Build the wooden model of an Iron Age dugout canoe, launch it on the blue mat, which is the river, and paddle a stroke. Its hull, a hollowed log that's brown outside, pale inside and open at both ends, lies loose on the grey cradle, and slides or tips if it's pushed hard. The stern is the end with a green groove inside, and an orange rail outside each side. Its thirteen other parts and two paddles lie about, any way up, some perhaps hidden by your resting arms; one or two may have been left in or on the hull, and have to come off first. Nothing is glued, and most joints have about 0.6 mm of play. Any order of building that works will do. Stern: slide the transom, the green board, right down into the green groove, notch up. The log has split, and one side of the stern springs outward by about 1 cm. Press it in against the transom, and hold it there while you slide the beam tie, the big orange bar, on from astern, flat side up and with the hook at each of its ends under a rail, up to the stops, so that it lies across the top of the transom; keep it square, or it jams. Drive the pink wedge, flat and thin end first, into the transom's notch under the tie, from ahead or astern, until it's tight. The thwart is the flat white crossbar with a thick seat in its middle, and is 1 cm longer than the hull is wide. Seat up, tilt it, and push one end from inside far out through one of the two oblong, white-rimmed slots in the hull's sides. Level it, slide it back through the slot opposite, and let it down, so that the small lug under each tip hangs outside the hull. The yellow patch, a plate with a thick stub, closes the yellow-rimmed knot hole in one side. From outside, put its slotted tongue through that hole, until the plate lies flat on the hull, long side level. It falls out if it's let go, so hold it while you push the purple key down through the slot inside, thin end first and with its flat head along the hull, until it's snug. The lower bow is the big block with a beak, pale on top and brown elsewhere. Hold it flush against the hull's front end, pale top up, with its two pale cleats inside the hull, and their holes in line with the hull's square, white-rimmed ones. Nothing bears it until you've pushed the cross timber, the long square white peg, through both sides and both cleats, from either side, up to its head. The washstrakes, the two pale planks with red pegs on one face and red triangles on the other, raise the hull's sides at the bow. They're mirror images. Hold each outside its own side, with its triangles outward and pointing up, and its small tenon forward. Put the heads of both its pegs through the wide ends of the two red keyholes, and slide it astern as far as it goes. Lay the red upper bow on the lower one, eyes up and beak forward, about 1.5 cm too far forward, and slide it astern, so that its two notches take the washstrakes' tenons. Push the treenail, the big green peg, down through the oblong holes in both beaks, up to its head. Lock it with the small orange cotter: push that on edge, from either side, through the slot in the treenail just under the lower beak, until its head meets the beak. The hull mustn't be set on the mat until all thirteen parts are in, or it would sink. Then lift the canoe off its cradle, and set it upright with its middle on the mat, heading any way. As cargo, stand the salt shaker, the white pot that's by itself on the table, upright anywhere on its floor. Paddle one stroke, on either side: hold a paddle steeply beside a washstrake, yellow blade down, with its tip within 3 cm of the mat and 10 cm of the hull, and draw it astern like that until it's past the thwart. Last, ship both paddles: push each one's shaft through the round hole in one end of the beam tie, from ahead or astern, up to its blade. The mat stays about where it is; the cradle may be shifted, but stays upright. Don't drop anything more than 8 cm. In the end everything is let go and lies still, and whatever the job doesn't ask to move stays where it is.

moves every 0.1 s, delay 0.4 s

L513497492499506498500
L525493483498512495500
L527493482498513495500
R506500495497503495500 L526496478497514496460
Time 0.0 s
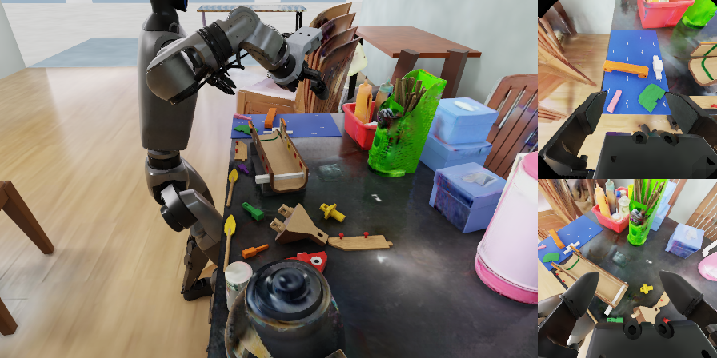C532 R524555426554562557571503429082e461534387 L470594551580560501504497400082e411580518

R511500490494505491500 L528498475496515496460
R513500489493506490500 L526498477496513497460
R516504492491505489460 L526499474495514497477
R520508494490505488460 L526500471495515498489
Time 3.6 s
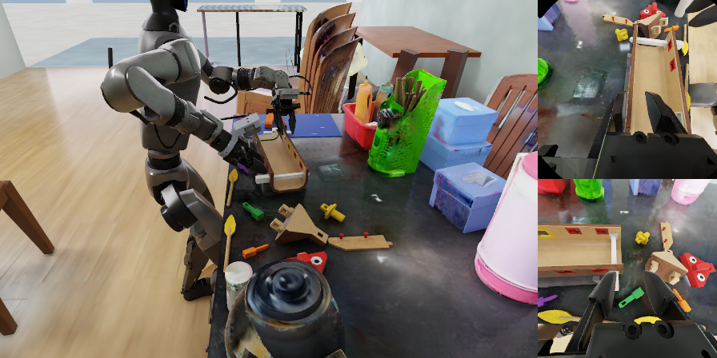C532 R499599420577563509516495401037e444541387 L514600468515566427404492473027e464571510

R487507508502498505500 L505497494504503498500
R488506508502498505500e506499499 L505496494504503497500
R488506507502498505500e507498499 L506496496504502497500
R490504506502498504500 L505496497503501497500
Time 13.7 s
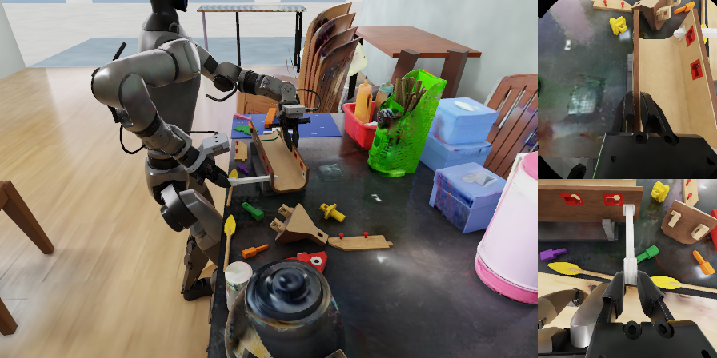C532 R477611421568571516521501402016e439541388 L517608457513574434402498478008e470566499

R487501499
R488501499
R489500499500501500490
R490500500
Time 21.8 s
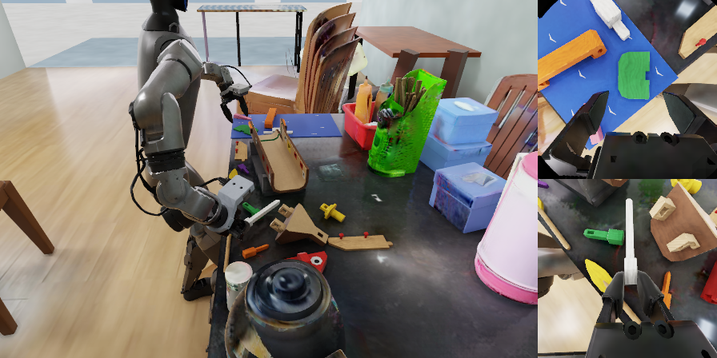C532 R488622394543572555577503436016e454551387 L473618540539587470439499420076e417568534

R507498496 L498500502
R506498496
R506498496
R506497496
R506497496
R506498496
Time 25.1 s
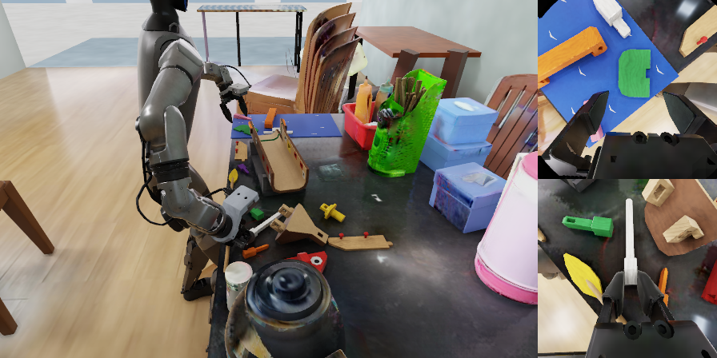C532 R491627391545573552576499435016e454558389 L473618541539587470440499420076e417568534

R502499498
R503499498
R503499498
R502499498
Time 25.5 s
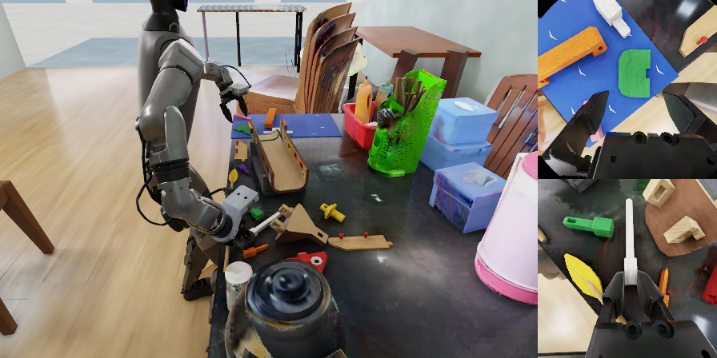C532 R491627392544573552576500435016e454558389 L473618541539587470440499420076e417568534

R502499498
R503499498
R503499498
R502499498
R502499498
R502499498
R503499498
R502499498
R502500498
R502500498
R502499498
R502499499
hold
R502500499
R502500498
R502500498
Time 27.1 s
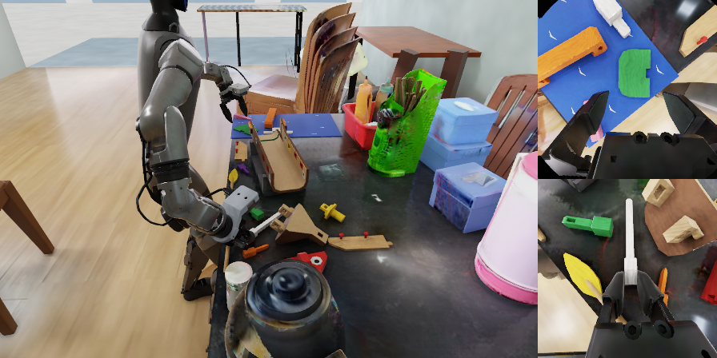C532 R491627391544573552576499436016e454558389 L473618541539587470440499420076e417568534

R502499498500501500514
R501500499500501500514
R502500499500501500512
R502500499
hold
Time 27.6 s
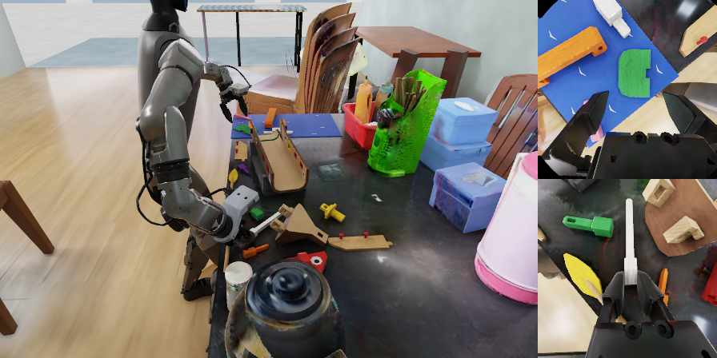C532 R491627391544573552577499436017e454558389 L473618541539587470440499420076e417568534

hold
hold
R498494495 L498502501496500496500
R495490492 L497503502493500492500
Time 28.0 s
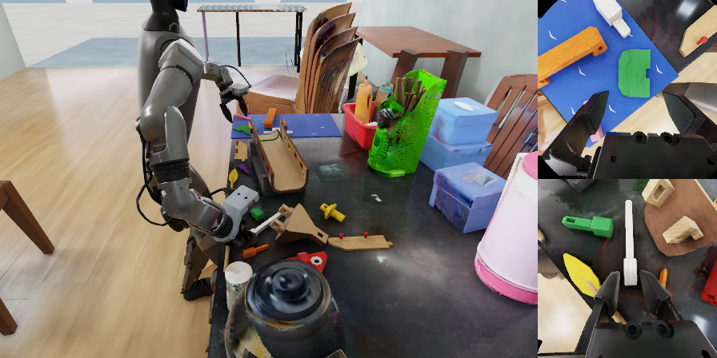C532 R491627391545573552576499436028e454558389 L473618541539587470440499420076e417568534

R496487491 L498502502492500490500
R502490495 L500500500494501492500
R503491496 L500500500495501493500
R501491495 L500500499495501494500
R500491494 L499501499494500493500
R500491495 L499501499494500493500
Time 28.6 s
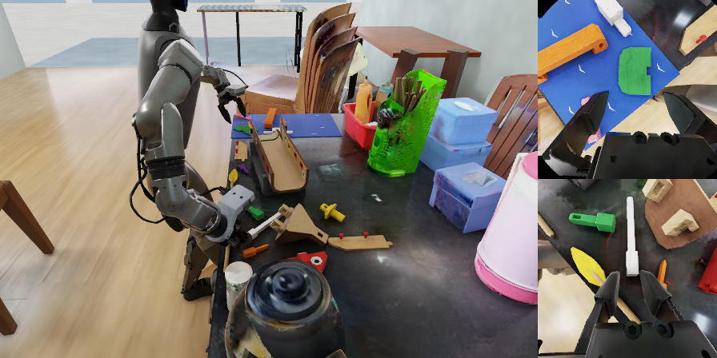C532 R488625389543574552576501435029e453556388 L471619542545583466440499420076e416569533

R501491494 L499501499494500493500
R500491494 L500501500495500494500
R502493496 L501499499497500496500
R503495496 L502499499498500497500
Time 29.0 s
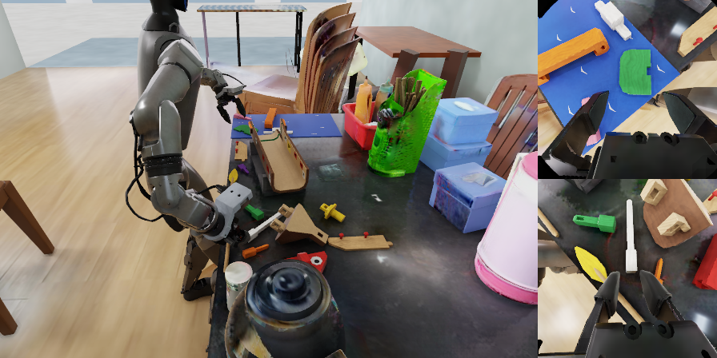C532 R488623388544574552576501435029e453555388 L471620542550578462440499420076e416570533

R504497498 L502498498
R504497498 L501499498
R503497498 L502499497
R503497498 L502499497
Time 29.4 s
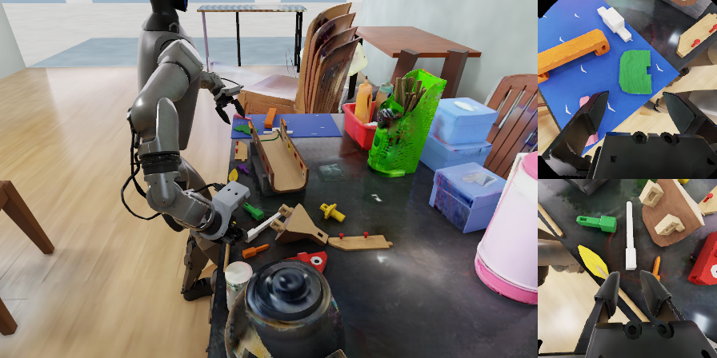C532 R487621387544573552576501435029e452554387 L471620543554573459440499420076e416571532

R504497498 L502499497
R504497498 L502499497
R503498498 L501499498
R503498498 L501499498
R503498498 L501500498
R503498498 L501500498
R503498498 L501500498
R503498499
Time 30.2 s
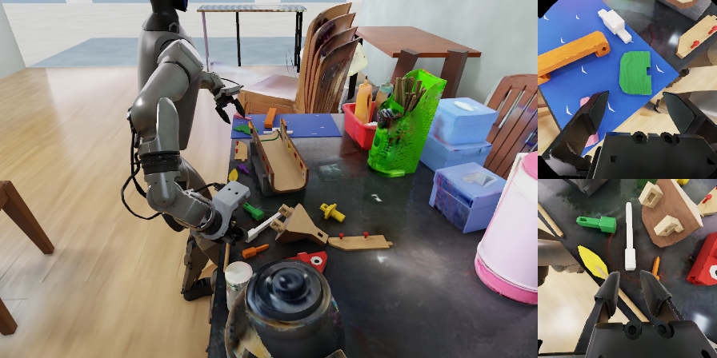C532 R487621387544573552576501435029e452553387 L471620543555573458440499420076e416571532

R502498499
hold
hold
hold
hold
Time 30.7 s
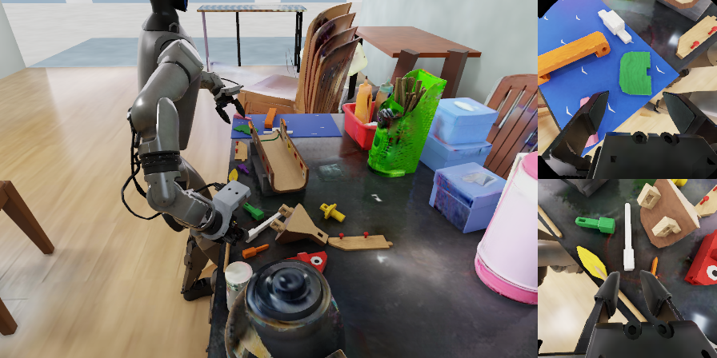C532 R487621387545573552576500435029e452553387 L471620542555572458440499420076e416571532

hold
L504505497
L508510494
L507510495
L504510497
L504509497
L505509496
L504508496
L502506498
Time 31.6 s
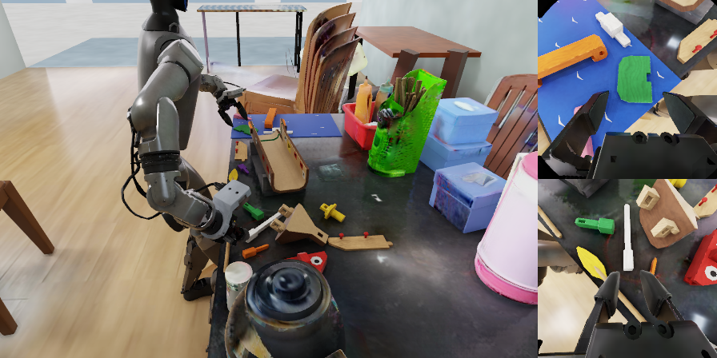C532 R487620387545573552576499435029e452553387 L473622540555571457440498420076e418573531

L502506498
L503506498
L503505498
L502504499
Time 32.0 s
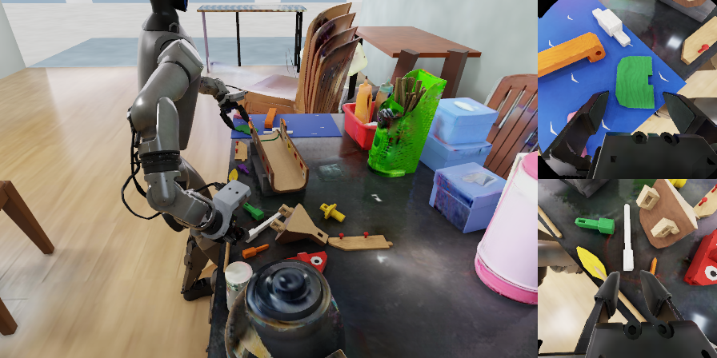C532 R487620387545573552576499435029e452553387 L475624539555571457440498420076e420574530

L501504500
L501503500
L500503500
L499503500
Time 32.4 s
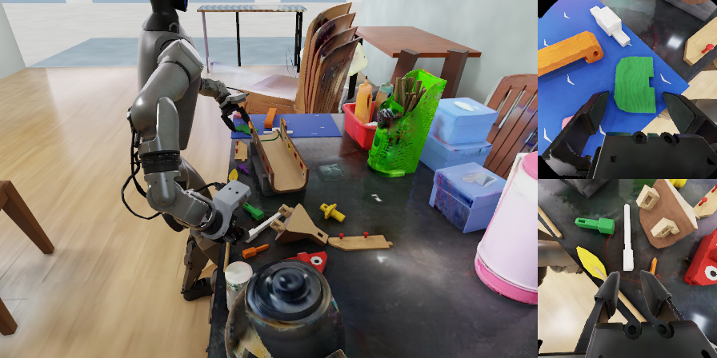C532 R487620387545573552576499435029e452553387 L476626538555571457440498420076e421575530

L499503500
L498503500500500502460
L498503500500500502460
L498503500500500502460
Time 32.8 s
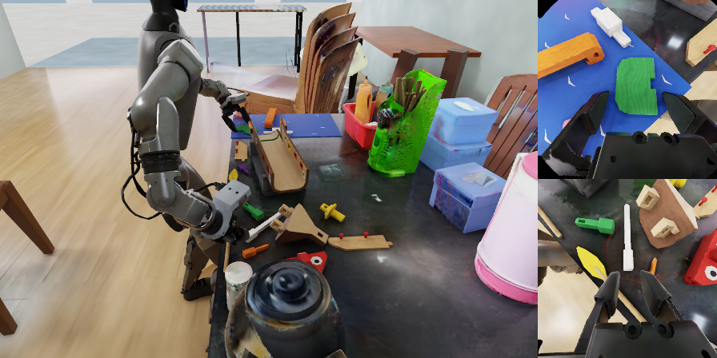C532 R487620387545573552576499435029e452553387 L477626538556571457440499420076e422575530

L498503499500500502460
L498503499500500501460
L498503499500500501460
L498503499
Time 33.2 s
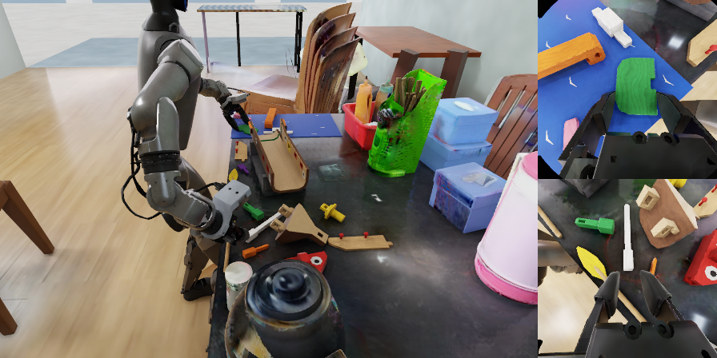C532 R487620387545573552576499435029e452553387 L477626538556571457440499420056e422575530

L498503500
L498503499
L498503499
L498502499
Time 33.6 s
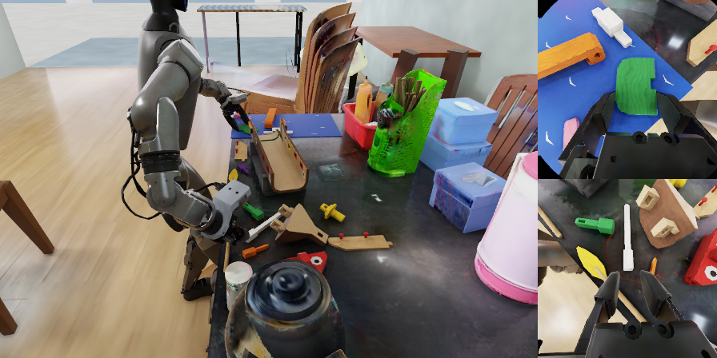C532 R487620387545573552576499435029e452553387 L477626538556571457440499420056e422575530

L498503499
L498502499
L497503499
L498502499
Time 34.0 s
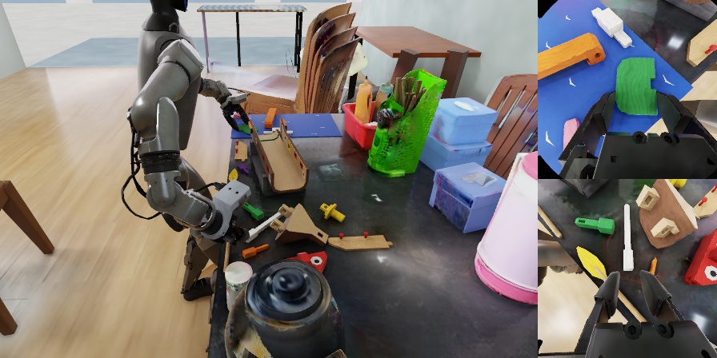C532 R487620387545573552576499435029e452553387 L477626538556571457440499420056e422575530

L498503499
L497503499
L497503500
L497503499
L497503499
L498502500
L498502499
L498503500
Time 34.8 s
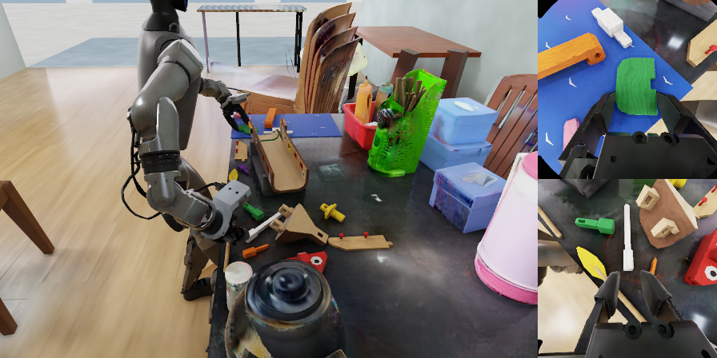C532 R487620387545573552576499435029e452553387 L477626538556571457440499420056e422575530

L498503500
L497503500
L498502500
L498502499
L497503499
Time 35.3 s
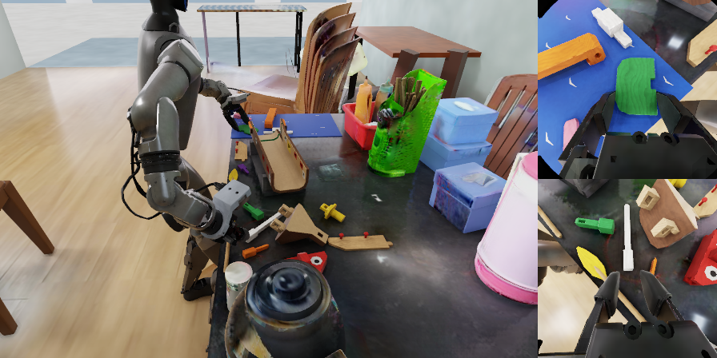C532 R487620387545573552576499435029e452553387 L477626538556571457440499420056e422575530

L497503500
L497503500
L497503500
R500493511507502500500 L498490500
R500486521514505500500 L497478500
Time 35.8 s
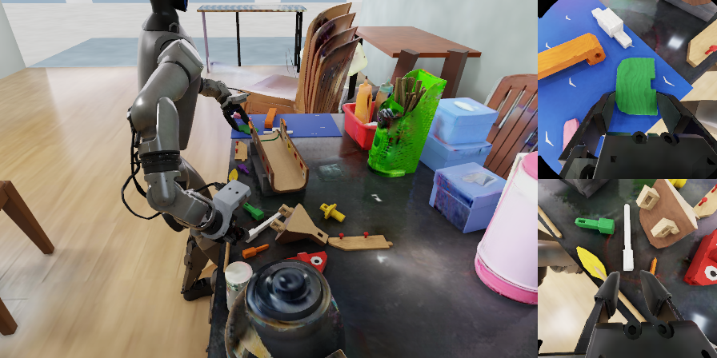C532 R487620387545573552576499435029e452553387 L477626538556571457440499420056e422575530

R503479531520507499494 L503465491498505495490
R507477536522508499494 L513457483496510487490
R508478535520507499500 L517458477496512485490
R508480532518506499500 L517461475496511486490
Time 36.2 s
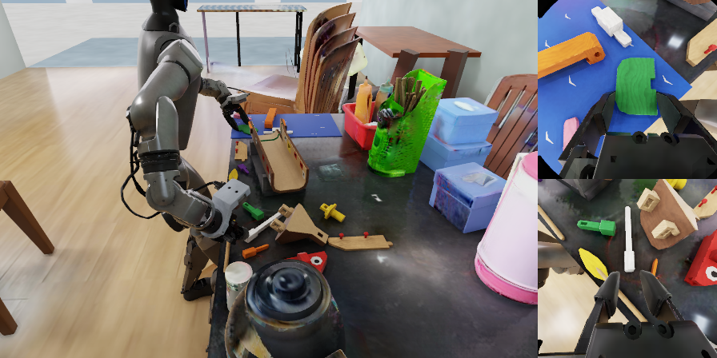C532 R487619388545571554575502434029e452552387 L476625538555572457440498420056e421575530

R507482529516505499500 L517464475497510488490
R507482527515505499500 L517466474497509489490
R506482528515505499500 L518467473497509489490
R507482528515506499500 L519466472497509488490
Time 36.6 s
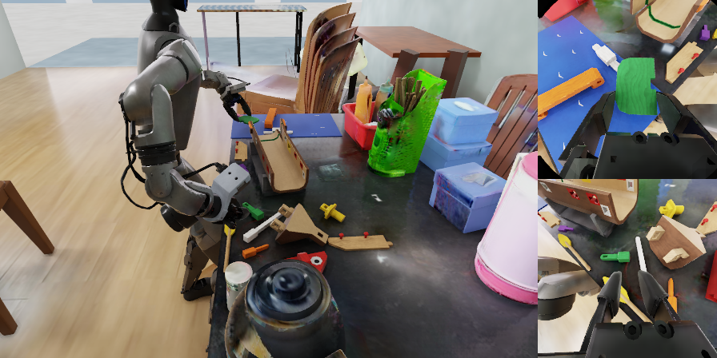C532 R488612399550558565570518431024e451547386 L479613532557564449432502426056e417573531

R505488520510504499500 L513477481497506492490
R505487520510504500500 L512479480497506493490
R505486523511504500500 L514477477497507492490
R506482529514505500500 L518471470497508490490
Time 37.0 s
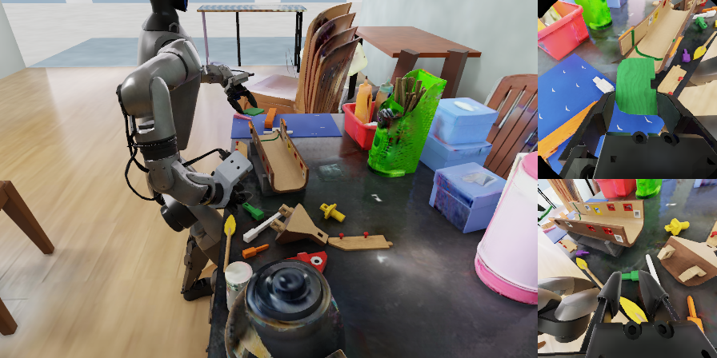C532 R490606407554546570566529430024e451544386 L485602523559555440425508434056e418573531

R505487521511503499500 L512480479498506493490
R505487521511503500500 L513481479498505494490
R505486524512504500500 L515479476498506493490
R506482531515505500500e493502501 L520474469497507491490
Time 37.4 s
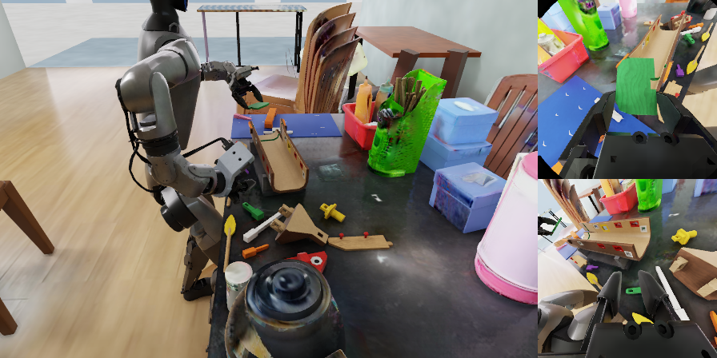C532 R491601414558538573562537431024e451542386 L490595516558547434421513440056e421574531

R504487522510503500500e493503501 L513482479498505494490
R504486523510503499500 L513484478498505494490
R505484527512502499500 L515482475498506493490
R506480534515503499500 L520477468497507491490
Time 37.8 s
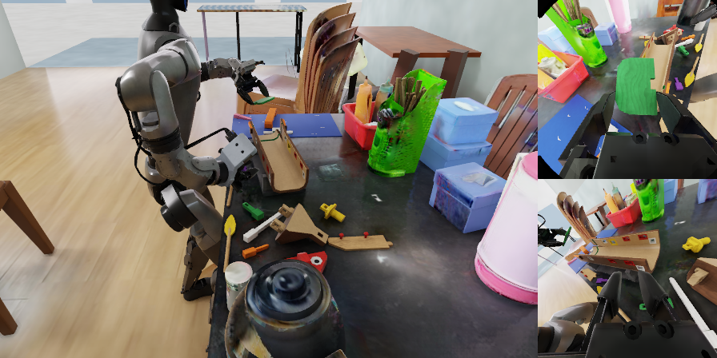C532 R493596421561528574559546434024e451541386 L495588508557541429418517445056e426575531

R506481536516503500500 L521480467498507492490
R506481537516504500500 L522482467498506492490
R506480537516504499500 L523484467499506493490
R502486526511502499500 L515491479499504496490
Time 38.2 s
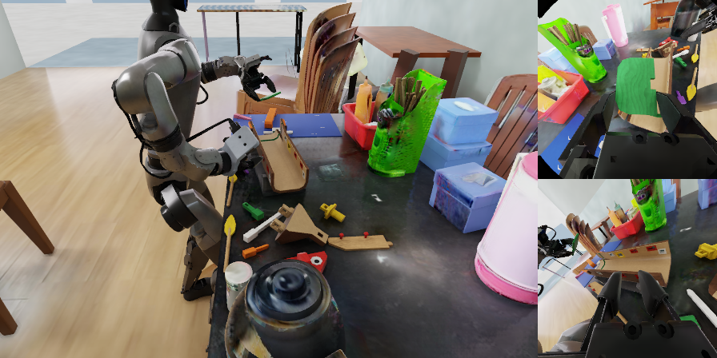C532 R496592428565519573556553436024e449543386 L500582499554534423416522450056e432576530

R502486527510501499500 L516493478500504496490
R505484531512502499500 L519493475499504495490
R507479539515502499500 L525489467499505493490
R508480541516502499500 L517494478500503495490
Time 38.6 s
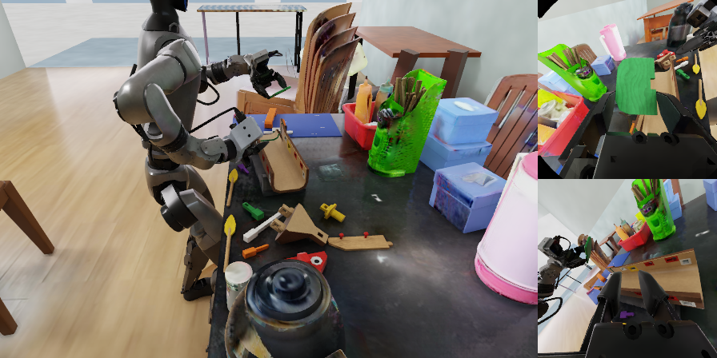C532 R499586439570507571552563443024e448548387 L508576488551527418414528456056e442576526

R508480542515502499500 L508497490500501497490
R508481540514502499500 L502497498
R503485530509500499500 L501495498
R502488525507500499500e498524516 L501495498
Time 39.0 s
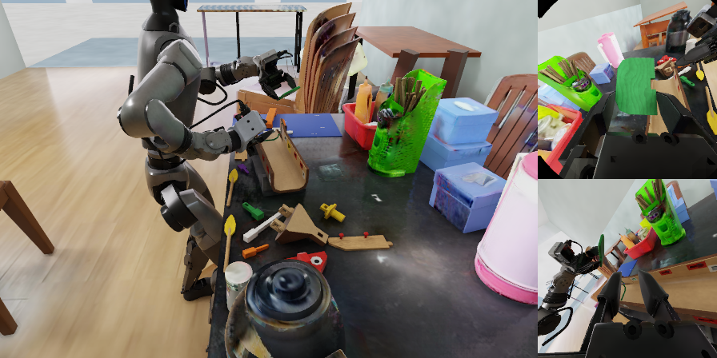C532 R503582448573497568550570449024e448556389 L514574479548524415414530460056e449576523

R503488523507500498500e499522516 L501495498
R504487523507500498500 L501495498
R503489520505499497500 L501495498
R501490516505499498500 L501495498
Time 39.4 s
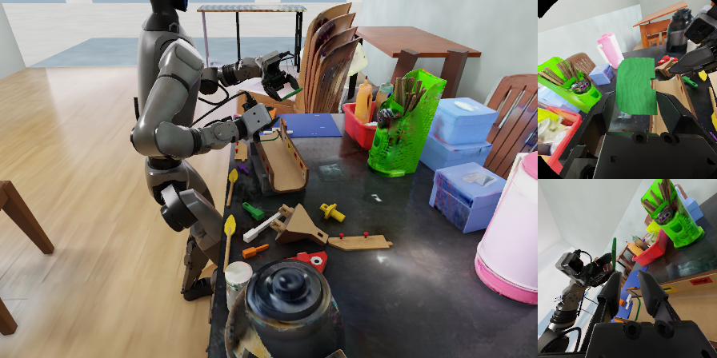C532 R506579459576489564547577457024e448567394 L515574478548524415414531460056e451576521

R501490514505500497500 L501495498
R500489513504500497500 L501496499
R501489513504499497500 L500497499
R500488513504499497500 L500497499
